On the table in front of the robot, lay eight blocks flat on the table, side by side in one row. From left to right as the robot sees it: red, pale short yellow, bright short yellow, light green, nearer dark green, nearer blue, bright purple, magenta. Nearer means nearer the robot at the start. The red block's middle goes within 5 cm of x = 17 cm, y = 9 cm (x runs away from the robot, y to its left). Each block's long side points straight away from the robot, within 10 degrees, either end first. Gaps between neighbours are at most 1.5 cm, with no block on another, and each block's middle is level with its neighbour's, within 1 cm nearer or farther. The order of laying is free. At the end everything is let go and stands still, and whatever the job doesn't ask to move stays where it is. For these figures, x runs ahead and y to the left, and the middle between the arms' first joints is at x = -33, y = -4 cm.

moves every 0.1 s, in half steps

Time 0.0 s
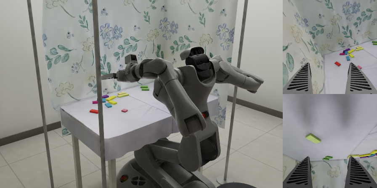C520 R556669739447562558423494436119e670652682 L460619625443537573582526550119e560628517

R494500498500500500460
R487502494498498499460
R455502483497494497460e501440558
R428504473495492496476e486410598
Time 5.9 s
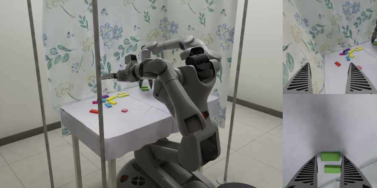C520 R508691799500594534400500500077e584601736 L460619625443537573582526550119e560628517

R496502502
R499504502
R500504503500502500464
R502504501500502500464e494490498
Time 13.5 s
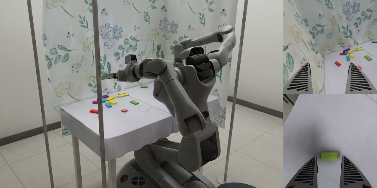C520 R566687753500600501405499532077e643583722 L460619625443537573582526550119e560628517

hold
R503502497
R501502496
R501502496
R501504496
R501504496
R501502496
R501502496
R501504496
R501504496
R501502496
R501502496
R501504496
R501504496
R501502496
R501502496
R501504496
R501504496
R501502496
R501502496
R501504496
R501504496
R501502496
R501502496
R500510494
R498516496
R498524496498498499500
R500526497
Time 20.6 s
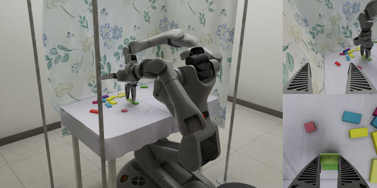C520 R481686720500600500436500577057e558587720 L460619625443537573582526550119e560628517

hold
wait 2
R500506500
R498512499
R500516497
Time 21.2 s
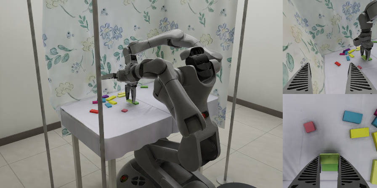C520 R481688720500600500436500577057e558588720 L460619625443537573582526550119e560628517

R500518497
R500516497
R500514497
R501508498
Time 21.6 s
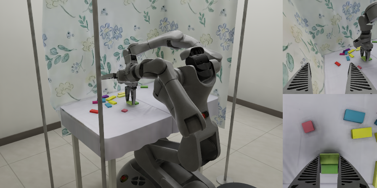C520 R481691719500600500436500577057e558590720 L460619625443537573582526550119e560628517

R501506498
R500502500500500500514
R500500500500502500514
R500500500500502500512
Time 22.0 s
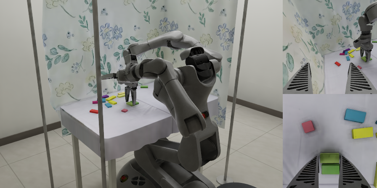C520 R481691719500600500436500577068e558590720 L460619625443537573582526550119e560628517

hold
hold
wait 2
R499490502
R499482502
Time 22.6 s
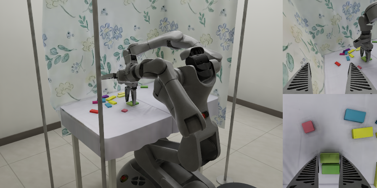C520 R481691719500600499437501577069e558590720 L460619625443537573582526550119e560628517

R499474502
R495472503
R469474508492496512500
R444478513483494523500
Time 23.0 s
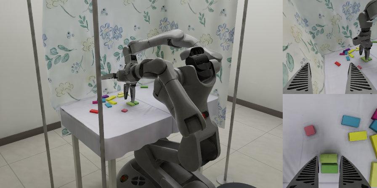C520 R477686719495600495435500576069e559590721 L460619625443537573582526550119e560628517

R418486520472492534500
R398492521464492540500
R403502522463492537500
R412510520466492534500
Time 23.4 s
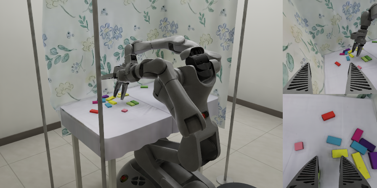C520 R457683723470591471431500572069e562602726 L460619625443537573582526550119e560628517

R436514514474494525500
R455518509482496519500
R472514502490496512500
R486512501493496505500
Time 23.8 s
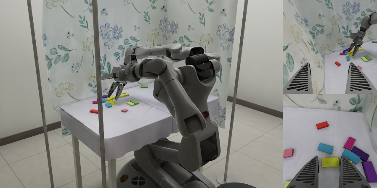C520 R448685725460583460430501571069e559613724 L460619625443537573582526550119e560628517

R493506499
R494506498
R500504497
Re508498506
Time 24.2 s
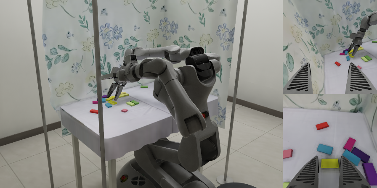C520 R447686724460582459429501570069e557616722 L460619625443537573582526550119e560628517

hold
hold
hold
hold
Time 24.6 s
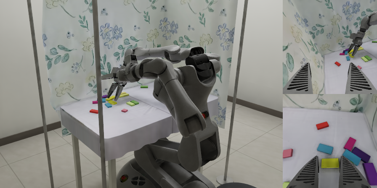C520 R448686724461582459429501570069e557616723 L460619625443537573582526550119e560628517

hold
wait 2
R498506499
R498512499500498503500
R497520500
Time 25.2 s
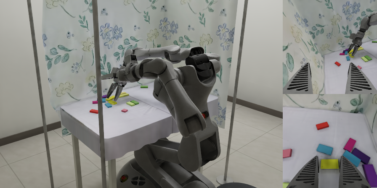C520 R447687724460582459428500569069e557616723 L460619625443537573582526550119e560628517

R502524501
R502522501
R502520501
R503514503
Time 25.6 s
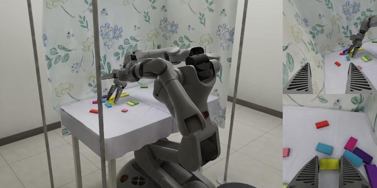C520 R447690724460581458428500569069e557618722 L460619625443537573582526550119e560628517

R503512503
R503508503501500498471
R503508505501500498471
R502506504501500498488
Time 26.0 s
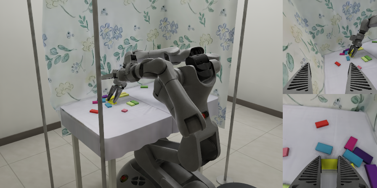C520 R446690724460582459428499569052e557618722 L460619625443537573582526550119e560628517

R504506501498500499490
R504506501498500499490
R504506501501500498490
R504498501
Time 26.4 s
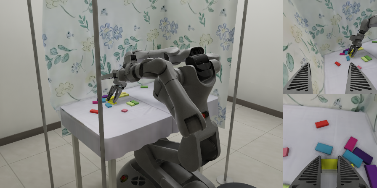C520 R446690724460582458428499569052e556618722 L460619625443537573582526550119e560628517

R506490502
R506482505
R507478504
R514478499
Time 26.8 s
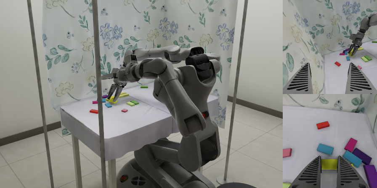C520 R447687723460582459427499569052e559615724 L460619625443537573582526550119e560628517

R524480494498504499490
R543484486498508499490
R560490482500510500490
R575494479500510500490
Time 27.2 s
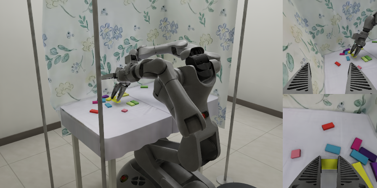C520 R455685718458582460430500572052e571608732 L460619625443537573582526550119e560628517

R579498478500510500490
R573500478500510497490
R564500480500508497490
R547502487500506500490
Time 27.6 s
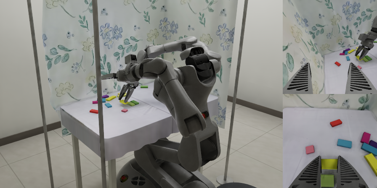C520 R468685713457582462434500575052e586603737 L460619625443537573582526550119e560628517

R535502493
R521502500500504500490
R512502502
R507502504
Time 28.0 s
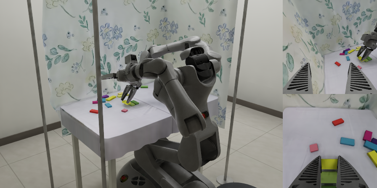C520 R472685711455581463435500576052e591603738 L460619625443537573582526550119e560628517

R505502504
R502502504
R502502504
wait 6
R498502499
R497502497
R497508495
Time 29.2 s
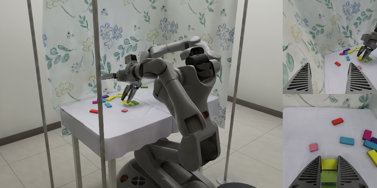C520 R472685712456582463436500577051e591603738 L460619625443537573582526550119e560628517

R497512495
R497516495
R498520496
R498518496
